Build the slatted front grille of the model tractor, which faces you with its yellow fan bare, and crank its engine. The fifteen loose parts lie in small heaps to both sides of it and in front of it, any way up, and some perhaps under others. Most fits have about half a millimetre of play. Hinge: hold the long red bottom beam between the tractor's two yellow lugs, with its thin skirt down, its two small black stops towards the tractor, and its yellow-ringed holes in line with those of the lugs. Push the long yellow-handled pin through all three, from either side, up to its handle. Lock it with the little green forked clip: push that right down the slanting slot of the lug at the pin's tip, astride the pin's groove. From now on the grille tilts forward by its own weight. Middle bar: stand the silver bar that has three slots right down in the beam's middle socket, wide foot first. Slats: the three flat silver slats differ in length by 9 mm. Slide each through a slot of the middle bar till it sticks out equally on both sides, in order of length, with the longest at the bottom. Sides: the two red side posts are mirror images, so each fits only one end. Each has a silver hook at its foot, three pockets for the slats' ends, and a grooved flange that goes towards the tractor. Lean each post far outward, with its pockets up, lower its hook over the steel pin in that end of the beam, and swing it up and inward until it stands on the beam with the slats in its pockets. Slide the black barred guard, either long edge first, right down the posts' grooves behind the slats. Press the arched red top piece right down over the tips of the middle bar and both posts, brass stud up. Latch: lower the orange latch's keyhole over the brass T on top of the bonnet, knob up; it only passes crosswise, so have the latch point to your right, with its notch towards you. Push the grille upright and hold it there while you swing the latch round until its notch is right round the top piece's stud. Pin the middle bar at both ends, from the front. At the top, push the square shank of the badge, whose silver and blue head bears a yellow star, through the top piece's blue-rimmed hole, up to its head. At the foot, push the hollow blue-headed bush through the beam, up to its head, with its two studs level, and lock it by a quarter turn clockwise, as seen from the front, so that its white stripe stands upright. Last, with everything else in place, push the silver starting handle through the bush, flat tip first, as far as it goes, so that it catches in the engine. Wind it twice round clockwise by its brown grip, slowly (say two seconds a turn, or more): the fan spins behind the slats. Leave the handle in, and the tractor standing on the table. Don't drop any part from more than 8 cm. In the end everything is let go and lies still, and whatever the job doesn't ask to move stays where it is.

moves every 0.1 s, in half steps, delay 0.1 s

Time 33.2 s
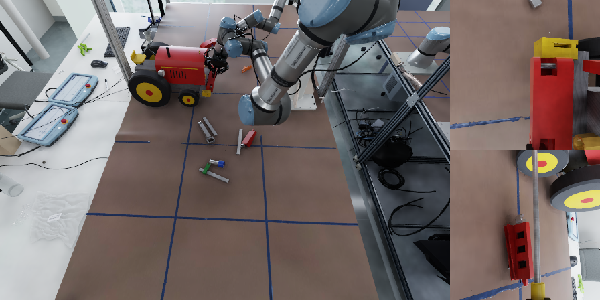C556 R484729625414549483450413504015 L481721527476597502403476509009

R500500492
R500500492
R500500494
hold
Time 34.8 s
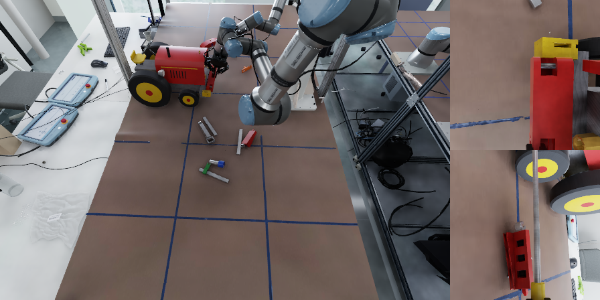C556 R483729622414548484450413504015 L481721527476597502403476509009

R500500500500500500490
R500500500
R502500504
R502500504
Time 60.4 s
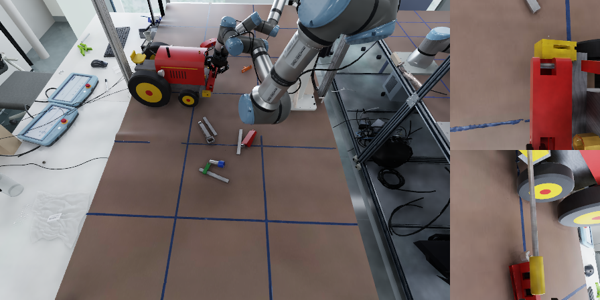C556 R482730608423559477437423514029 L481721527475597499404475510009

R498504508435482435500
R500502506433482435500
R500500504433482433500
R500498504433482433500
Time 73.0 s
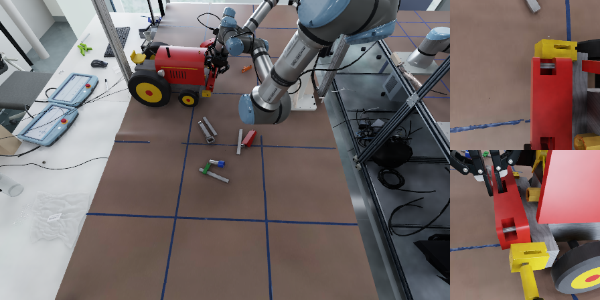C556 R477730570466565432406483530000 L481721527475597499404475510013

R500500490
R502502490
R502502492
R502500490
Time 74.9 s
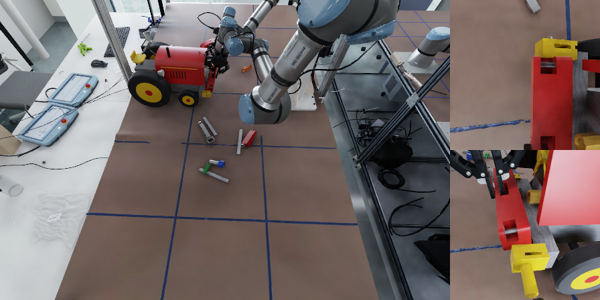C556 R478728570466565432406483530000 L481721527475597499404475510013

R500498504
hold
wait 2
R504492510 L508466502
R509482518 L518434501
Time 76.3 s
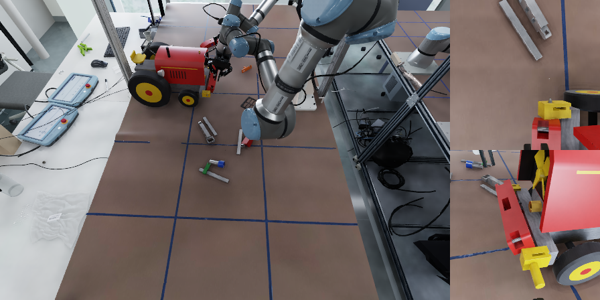C556 R487716576464566434408486537000 L484709498478597500403478512013

R563432513498516492500 L485542272511518479500
R563432513498516492500 L483546275515522477500
R563432513496514492500 L481550275521524477500
R561434513496514492500 L479552275525526477500
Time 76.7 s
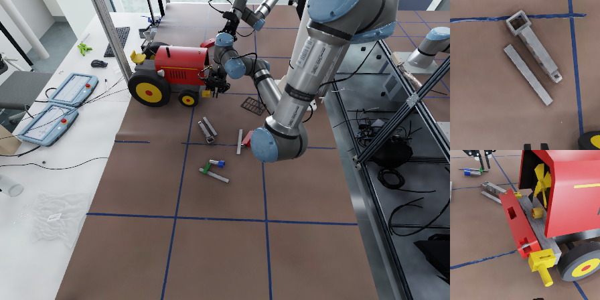C556 R494708578462566436410490543000 L482714470487599506403486519013

R561434513496514494500 L477556275529526479500
R561434513496514494500 L477558275531526482500
R561434513498514494500 L475558275529524487500
R561434513498514494500 L475558273527522489500
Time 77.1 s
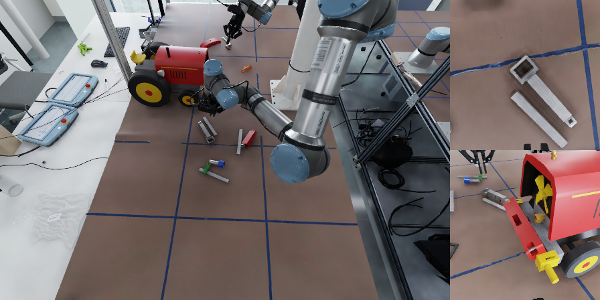C556 R501700580459566437413493548000 L479721444496598518404491528013

R561434513498514492500 L475558271524520493500
R561432513496514492500 L475556271520516495500
R561432513496516492500 L475554271516512497500
R561432513496516494500 L473552271512508497500
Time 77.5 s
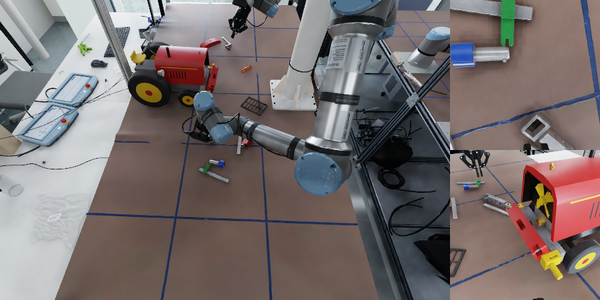C556 R509691581458567439416496553000 L475728417501596528406491534013

R561434513496516494500 L473560277508504500500
R561434513496514494500 L473566283
R553442511498512494500 L482578345
R544450508498510496500 L489586404
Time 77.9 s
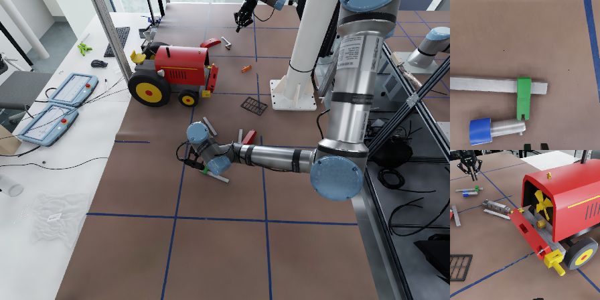C556 R516683583455567440419499559000 L472736391502595531407490535013

R530466505498506496500 L496568450
R520480503 L497548480
R512490501 L500528494
R506496500 L500514498
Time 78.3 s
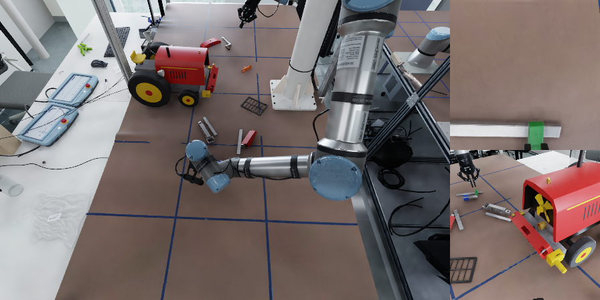C556 R519679584455567441421500561000 L471744384502595531407490535013

L500508500
L500504502
hold
hold
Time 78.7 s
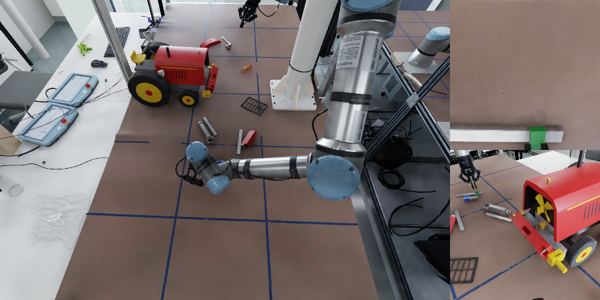C556 R519679584455567441421500561000 L471745384502595531407490535013

hold
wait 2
L498502496498502500516
L494506494498502500516
L492510492498502502516
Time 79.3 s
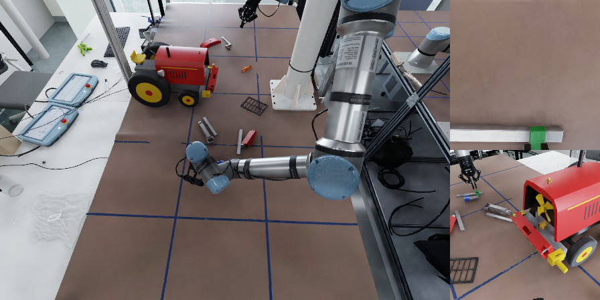C556 R520679584455567441421501561000 L471745384502595531407490536013

L490514491498502502516
L492518490498502502509
L494520492
L496522496
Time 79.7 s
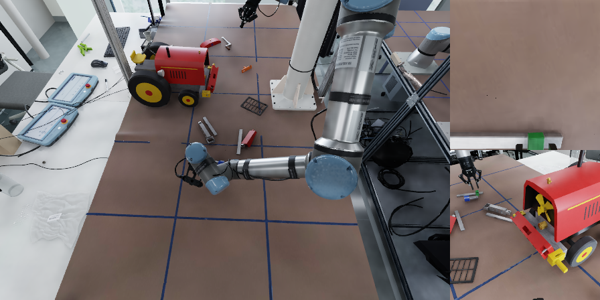C556 R520679584455567441421501561000 L470746383501595530407490537029

L496522500
L498520502
L498516504
L500510502
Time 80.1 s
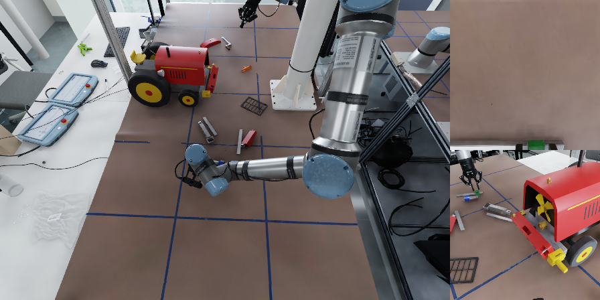C556 R520679584455567441421500561000 L469749383501595530408490537030

L500506502
hold
hold
hold
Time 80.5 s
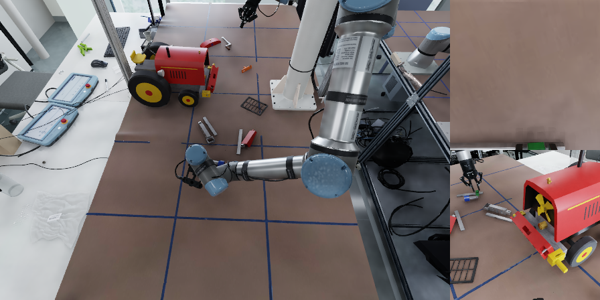C556 R519679584455567441421500561001 L469750384501595530408490537030

hold
L500500498500500500471
L500500500500500500471
L500500500500500500471
hold
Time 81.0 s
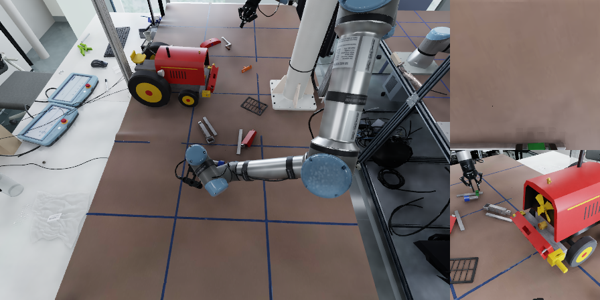C556 R519679584455567441421500561000 L469750384501595530408490537021

L500500500500500500480
L500500500500500500482
L500500500500500500482
L500500500500500500482
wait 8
R496506492498502498500 L500468500
R491510484496502496500 L500436500
R485520473494504492500 L489388515504514502490
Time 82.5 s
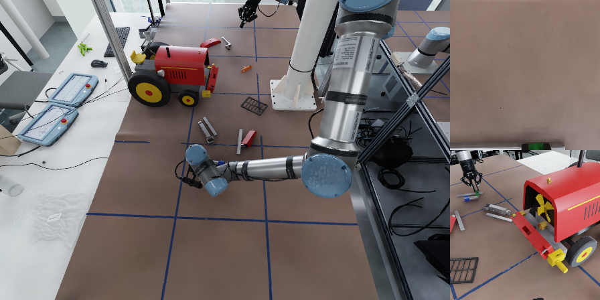C556 R519679583455567441421501561000 L469748384501595530408490537018

R478526463489506489500 L477352529510530502490
R474532455487506487500 L463340556520556505490
R472536451487506485500 L452340576528576507490
R469536449485506485500 L448352593536590506490
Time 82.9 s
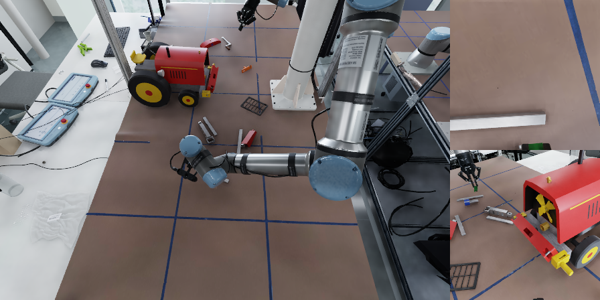C556 R517683579457566439422507563001 L467732388505594534414487550018

R469536447485506485500 L449366599540596508490
R469536447485506485500 L453382602546594508490
R469538447485506485500 L459396602548590508490
R469538447485506485500 L465410604552584507490
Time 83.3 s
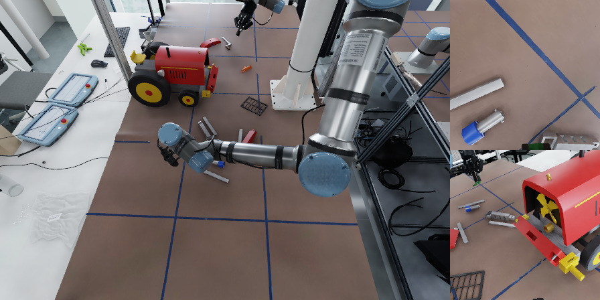C556 R513687572460565436425516564001 L461716400519588544441474576018

R469538445485506483500 L467420606556578507490
R467536446485506483500 L471432612559570509490
R467536446487506483500 L472442618563562513490
R467536448487506483500 L472454624565554517490
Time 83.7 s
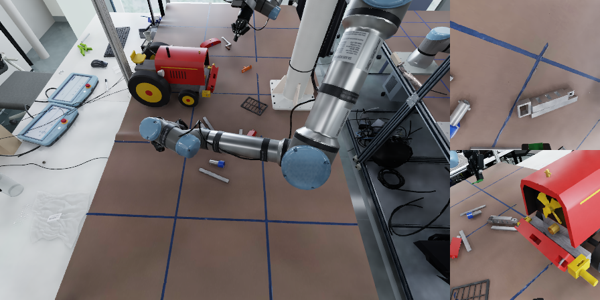C556 R510692566462564433428525564001 L457708413533577555468454583018

R469536447487504485500 L474464623563548517490
R476528459489504489500 L481476601551536516490
R476528459489504489500 L481484607551530522490
R476530459489504487500 L482492615553528527490
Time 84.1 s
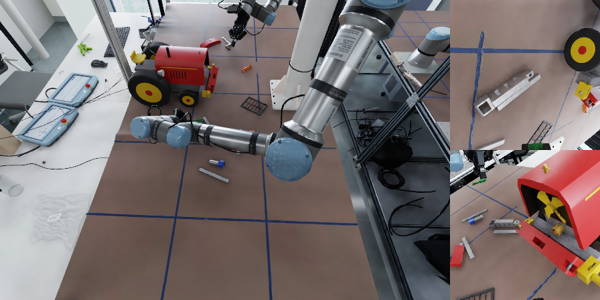C556 R506695560465563430431533564001 L455704426541564565487434574018

R474532455489504487500 L480498631558526535490
R472534451489504485500 L479502649564526543490
R469536449489504485500 L480510661565524553490
R469536447489504483500 L482518667565524559490
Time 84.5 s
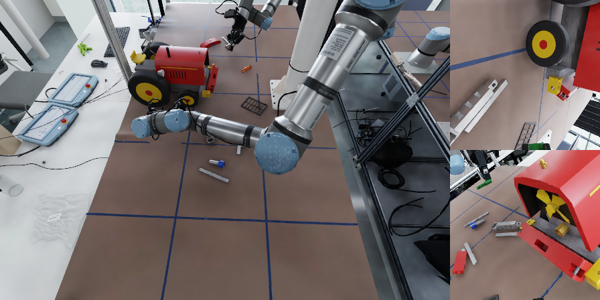C556 R503699555467561428434540564001 L453703442540553575505417556018

R469536447487504483500 L486524673563522567490
R469536447487504483500 L491526679564520573490
R467536448487504483500 L499526688564520581490
R467536448489504483500 L508524694564518587490
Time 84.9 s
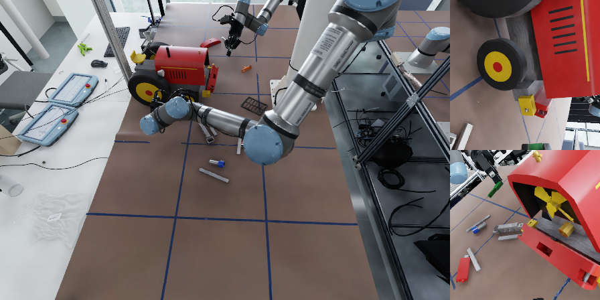C556 R500704548471560425438547563001 L451706463535541584534411530018

R467538448489504483500 L516514699565518591490
R469538447489504483500 L524506701565518595490
R474532453491502486500 L527498675556514583490
R476526461491502488500 L527494649548510572490
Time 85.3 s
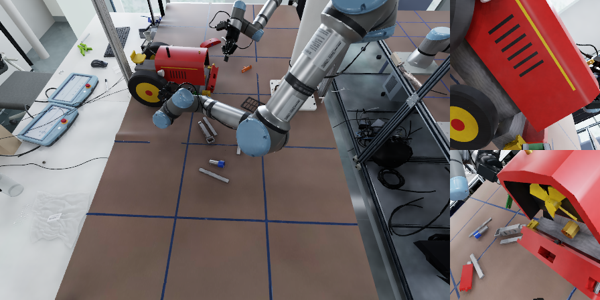C556 R496708542474558423443555561001 L453708486528529591567426503018

R483518473494502492500 L525502601533506550490
R489510483496500494500 L525512563520504531490
R494506490 L524518533511502517490
R496502496 L521520517506502508490
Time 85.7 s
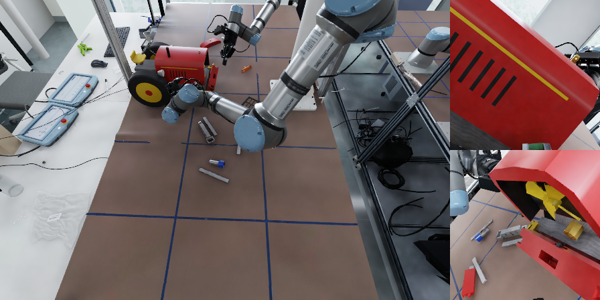C556 R494710539475557422445558560001 L456709498526522594580441492018

L516518507
L514516501
L508514498
L506510498
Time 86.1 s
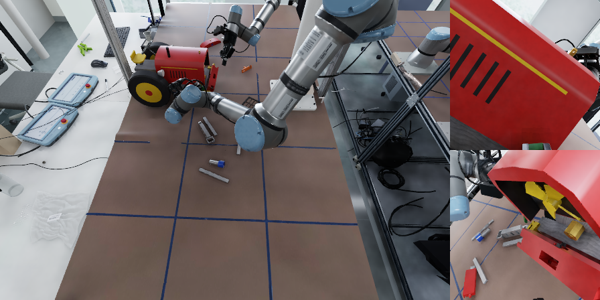C556 R494711539476557422445558560001 L458710499526521594581442491018

L504506498
L502504498
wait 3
L500500500500498500490
L500500502502498502490
L504506502
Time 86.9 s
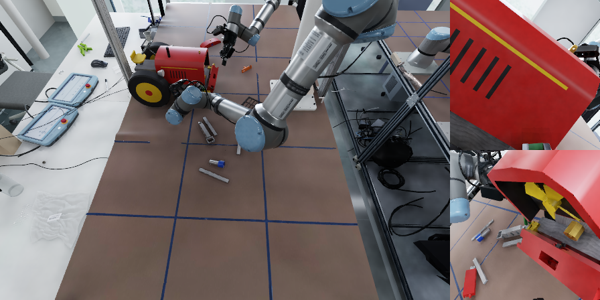C556 R494711539476557422445558560001 L458711499526521594581442491018

L508510502
L510514500
L512518499
L514518499
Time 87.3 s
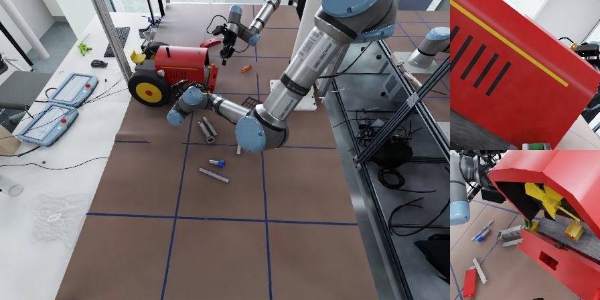C556 R494710539476557422445558560001 L459712499525521595582443491018

L514518499
L516520499
L514520497
L500500500500500500490
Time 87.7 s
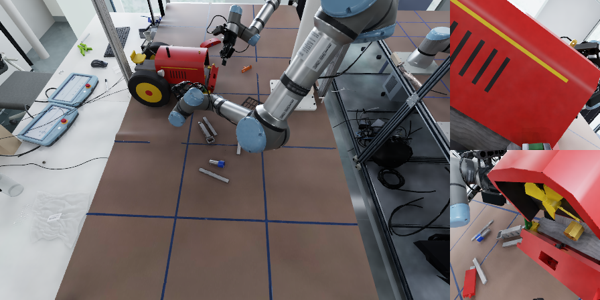C556 R494710539476557422445558560001 L460713499524520595582444491018

L500500500
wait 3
L500500498498500496490
L502504498
L506508498
L508512498
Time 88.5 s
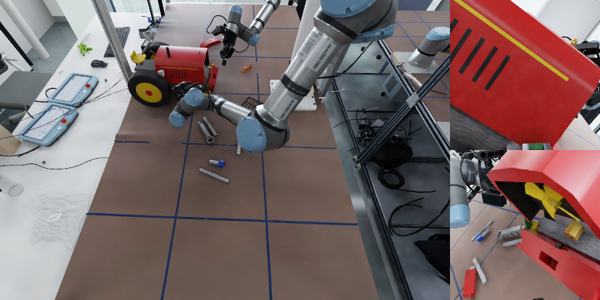C556 R494710539476557422445558560001 L460713499524520595581443491017

L510514498
L512518497
L514520497
L516522495
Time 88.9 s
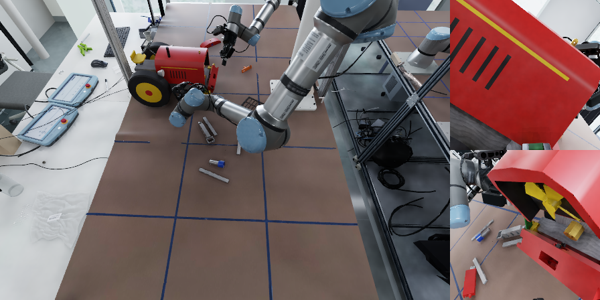C556 R494711539476557422445558560001 L460714499524519595581443491017

L516522495
L500500500500500500490
hold
L494492502
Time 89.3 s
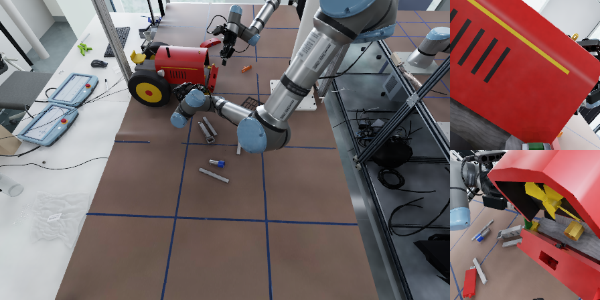C556 R494711539476557422445558560001 L462715499524520595581442491017

L494492502
L494492502
L492492500
L492494500500500504490
L496498500
L498502500
L502506500
L504508498
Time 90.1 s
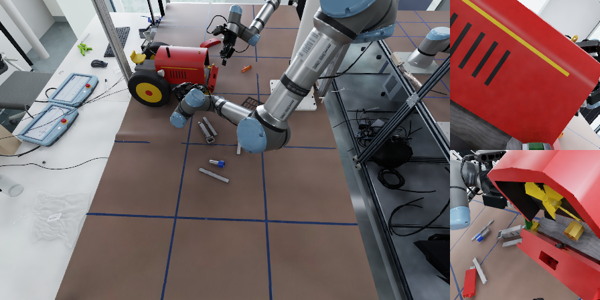C556 R494711539476557422445558560001 L461715499524520595582444491017

L506510498
L508512498
L508512498
L508512498
